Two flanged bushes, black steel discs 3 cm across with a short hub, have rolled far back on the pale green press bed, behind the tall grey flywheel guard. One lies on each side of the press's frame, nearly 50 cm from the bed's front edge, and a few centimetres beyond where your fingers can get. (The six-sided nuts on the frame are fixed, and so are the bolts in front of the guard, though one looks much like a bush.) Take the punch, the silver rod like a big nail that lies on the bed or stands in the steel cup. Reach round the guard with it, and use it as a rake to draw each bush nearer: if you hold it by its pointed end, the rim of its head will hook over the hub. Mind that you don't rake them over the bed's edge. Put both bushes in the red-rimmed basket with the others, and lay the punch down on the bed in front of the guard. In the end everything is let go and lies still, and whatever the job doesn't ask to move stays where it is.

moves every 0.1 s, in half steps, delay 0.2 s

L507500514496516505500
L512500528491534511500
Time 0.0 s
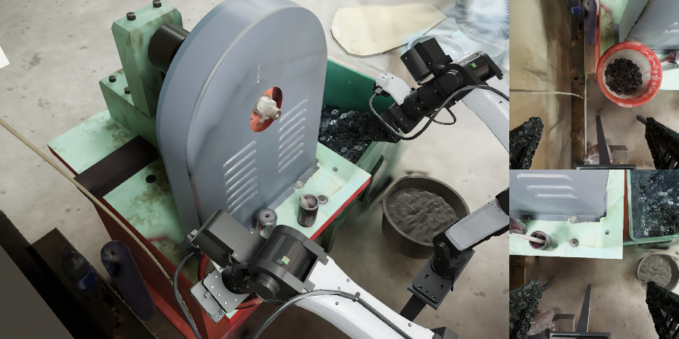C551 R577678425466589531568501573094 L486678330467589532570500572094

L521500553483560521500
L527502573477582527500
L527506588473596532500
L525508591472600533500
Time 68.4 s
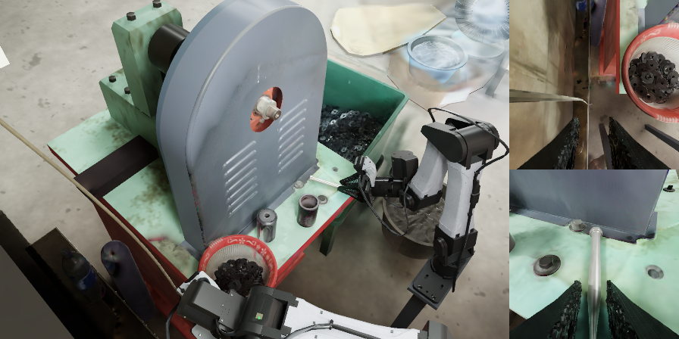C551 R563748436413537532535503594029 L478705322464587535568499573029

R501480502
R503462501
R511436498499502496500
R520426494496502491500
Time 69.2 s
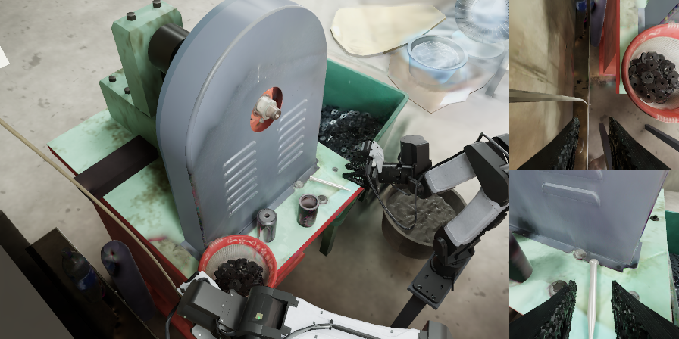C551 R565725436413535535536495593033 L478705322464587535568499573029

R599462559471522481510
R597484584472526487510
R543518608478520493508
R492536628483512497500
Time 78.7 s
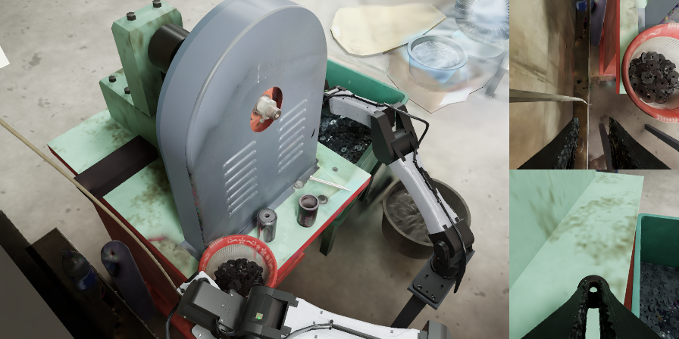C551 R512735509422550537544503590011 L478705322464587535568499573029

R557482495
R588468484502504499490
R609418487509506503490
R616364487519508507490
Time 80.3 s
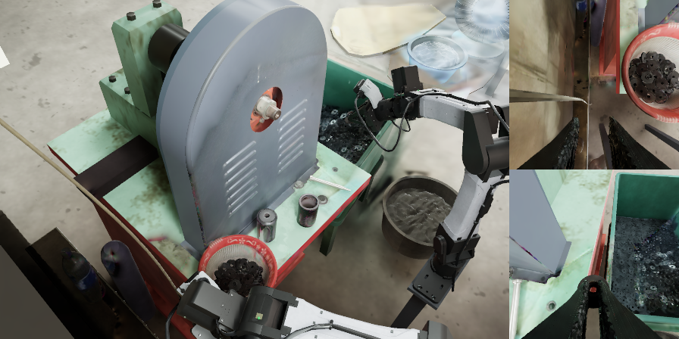C551 R573716471435563541555502584011 L478705322464587535568499573029

R446494308489478481490
R409510318486476478490
R402518335484482477490
R403522351486490476490
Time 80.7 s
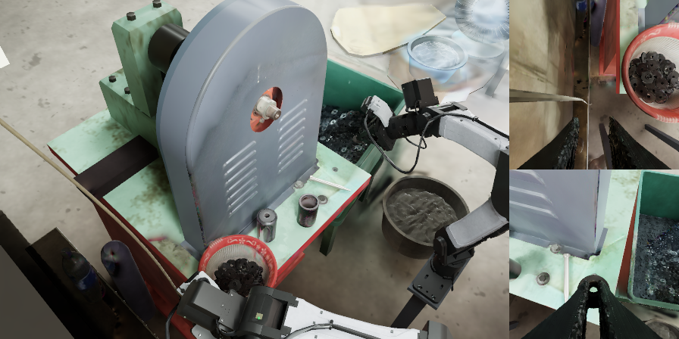C551 R569709444434567533543498590011 L478705322464587535568499573029

R405520359488494475490
R408514369492498477490
R404502381493500478490
R398498390497502481490
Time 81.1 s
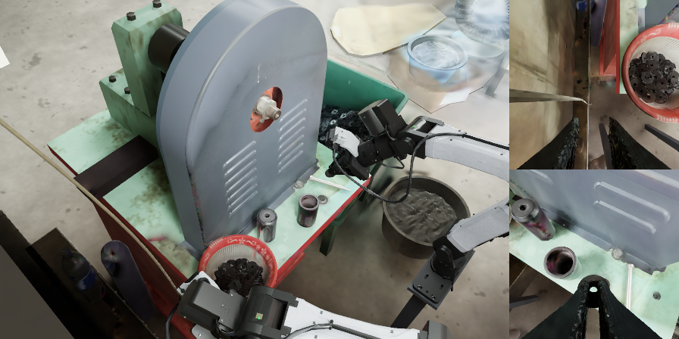C551 R545711413438577513521500598011 L478705322464587535568499573029

R394498393497502481490
R397502393498502482490
R397504396498502482490
R398516402500506486490
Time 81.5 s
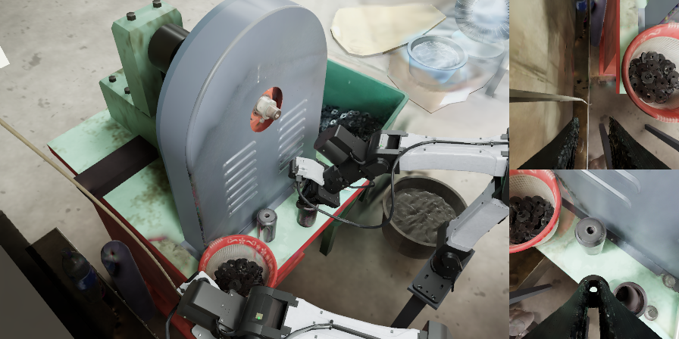C551 R523711390444583504509502600011 L478705322464587535568499573029

R399524406502508489490
R404538415502512492490
R407544425504514495490
R432554452503516498490
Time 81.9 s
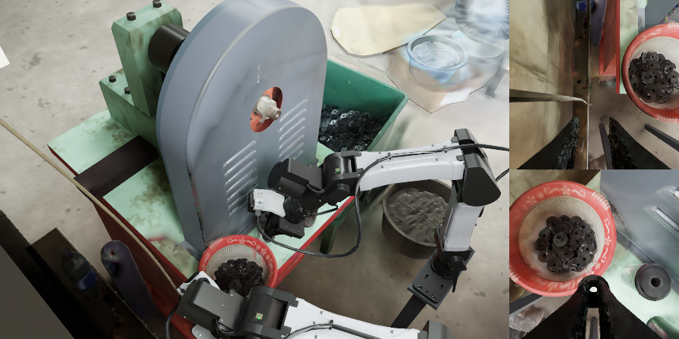C551 R505715373448586500503503600011 L478705322464587535568499573029

R455562472504516499490
R479560497505516504490
R482556509506514508490
R489552512506512508490
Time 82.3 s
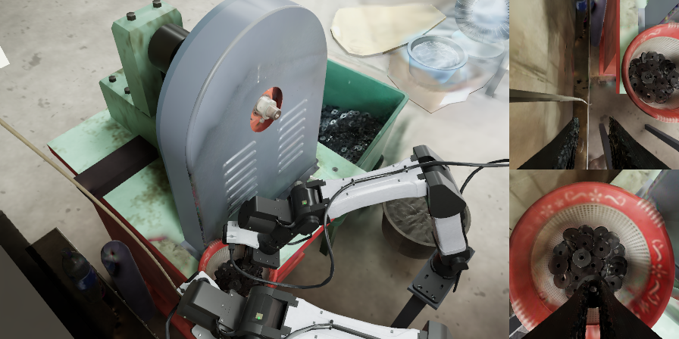C551 R495727362453588500505502600011 L478705322464587535568499573029

R492550510504510507490
R492544510504510507490
R494540509504510507490
R496526508504508507490
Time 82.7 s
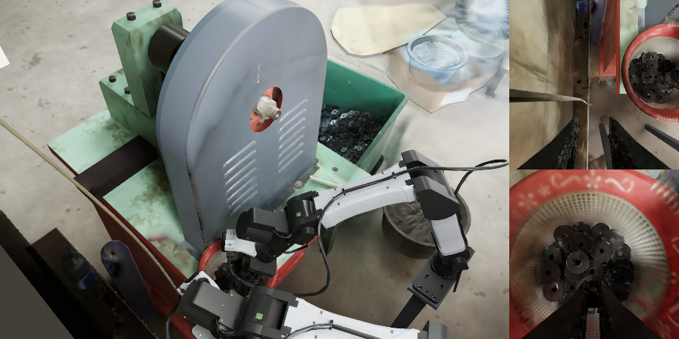C551 R494735363453588501506502600011 L478705322464587535568499573029

R497516509504508507490
R498506508504508507490
R498504508505508504490
R503504508505508504490
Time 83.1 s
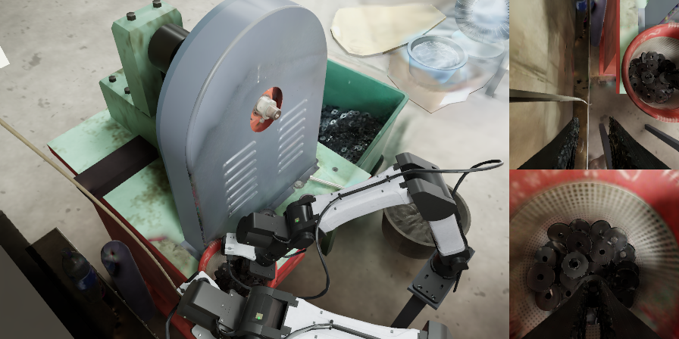C551 R493738363451587501507503600011 L478705322464587535568499573029

R504506509504508502490
R504504507504506502490
R501498504504504502490
R498492501
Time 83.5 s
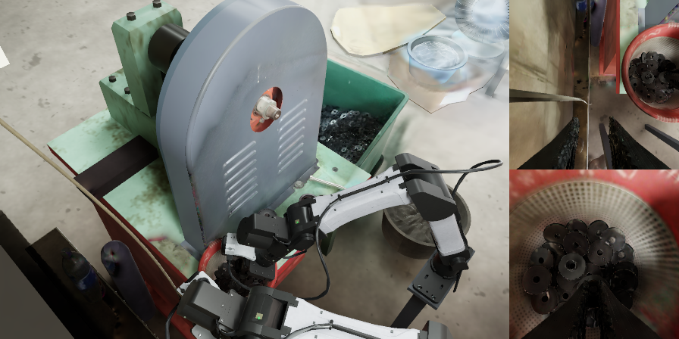C551 R494739363451587503509501600011 L478705322464587535568499573029

R498492501
R501494502
R501494502
R500494500
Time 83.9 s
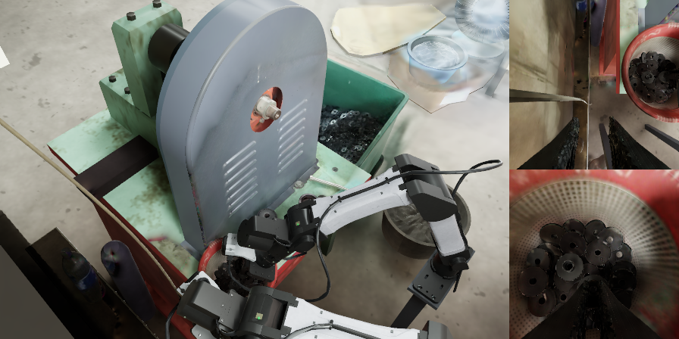C551 R493739364450587505510500600011 L478705322464587535568499573029

R500494500
R500494500
R500494500
R500494500
R500494500
R500494500
R500494500
R500494500
R500494500
R500494500
R500494500
R500494500
R500496500498500501514
R500496500498500501508
R500498500500500500518
R500500500500500500509
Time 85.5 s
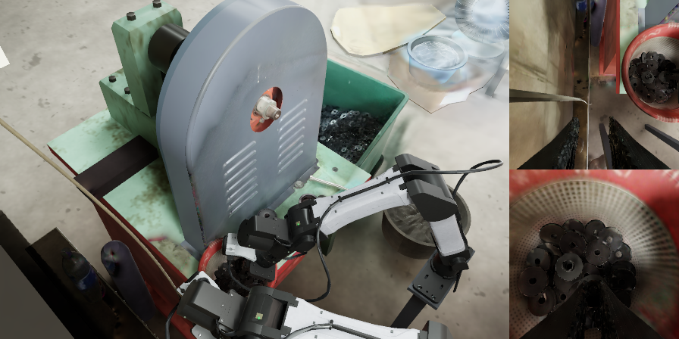C551 R493739364450586505510500600021 L478705322464587535568499573029

R501502502499500498506
hold
R502476499
R504450495
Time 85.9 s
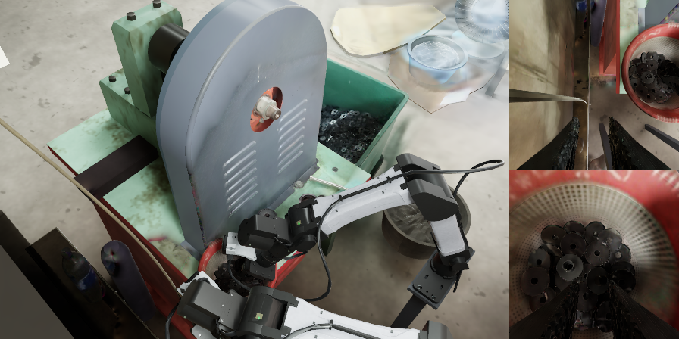C551 R493738364450586505510500600029 L478705322464587535568499573029

R507414496
R508386497
R533378499
R562388502
R589416508501500490500
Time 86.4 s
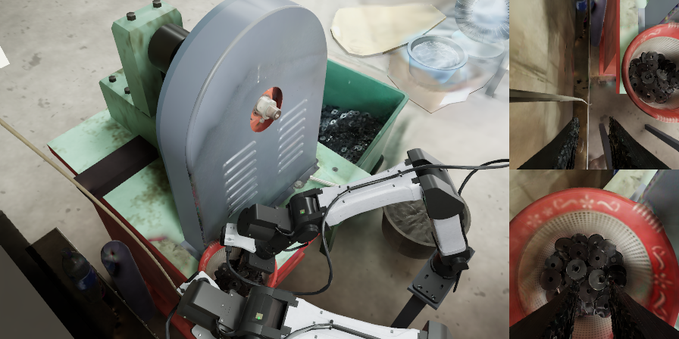C551 R492722363446584504510501600029 L478705322464587535568499573029

R596436510501500490500
R583462509501500487500
R573490509502500484500
R547514505502500484500
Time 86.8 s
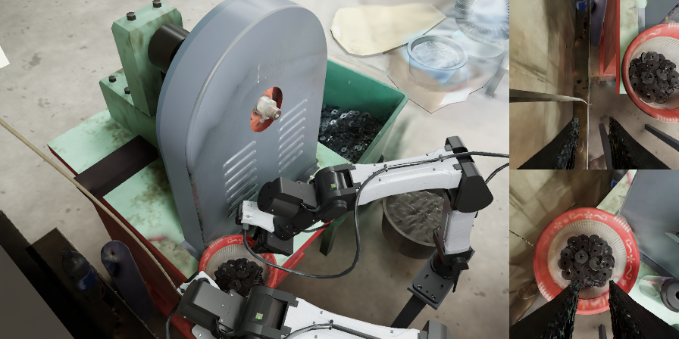C551 R504705364444583504510502600029 L478705322464587535568499573029

R532528505502500484500
R519528504501500487500
R514522503502500489500
R513522501501500490500
